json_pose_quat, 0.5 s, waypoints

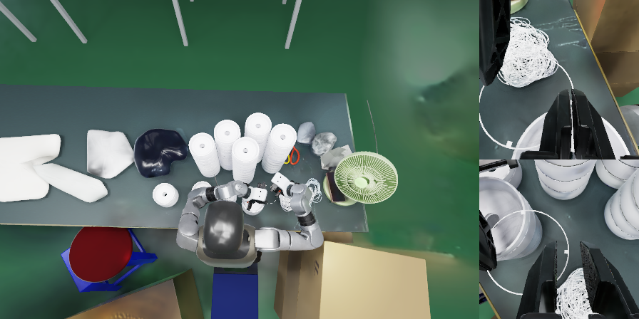R 227 -193 152, 34 50 -80, 83 -57 -1, 19. L 157 -160 138, -23 -77 -59, -96 27 3, 1. Camera -19 -33 1155, 35 -1 -94, 2 -100 1
{"right": {"position": [0.227, -0.193, 0.152], "rotation": [0.152, -0.839, -0.441, -0.281], "gripper": 0.019}, "left": {"position": [0.157, -0.160, 0.138], "rotation": [0.366, 0.545, -0.707, 0.264], "gripper": 0.001}}

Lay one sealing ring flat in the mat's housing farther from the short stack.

{"right": {"position": [0.244, -0.310, 0.059], "rotation": [0.104, -0.905, -0.284, -0.298], "gripper": 0.021}, "left": {"position": [0.174, 0.012, 0.139], "rotation": [0.343, 0.622, -0.617, 0.339], "gripper": 0.000}}
